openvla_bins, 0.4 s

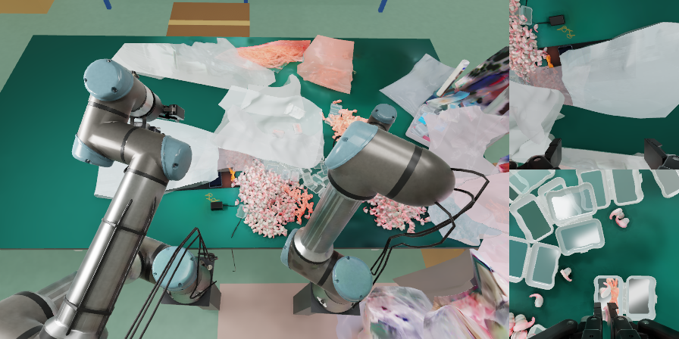R 423 -32 1227, -1 49 87, 7 -87 49, 9. L -264 -149 836, 1 5 100, -100 -5 1, 87. Camera 1078, 2 -49 -87

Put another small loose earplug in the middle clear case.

128 129 129 128 128 128 67 128 128 128 128 128 128 254
